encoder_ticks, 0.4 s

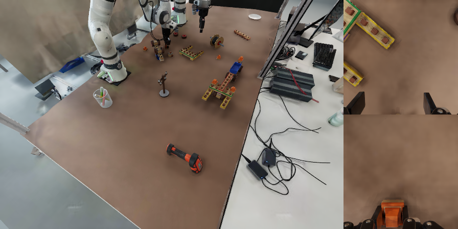R joints 54 28 20 -126 -19 151 35, 132 9 21, 0 0 -100, 80 -60 0, 31. L joints -26 6 -18 -132 3 139 108, 383 177 151, -1 0 -100, -47 89 0, 80. Camera 821 -1087 765, -29 48 -83, 87 49 -2
2663,2364,2273,619,1837,3763,2451,31,1753,2121,1849,544,2077,3624,3278,80

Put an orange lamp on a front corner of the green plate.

2663,2364,2273,619,1837,3763,2451,0,1750,2173,1856,594,2123,3634,3277,54
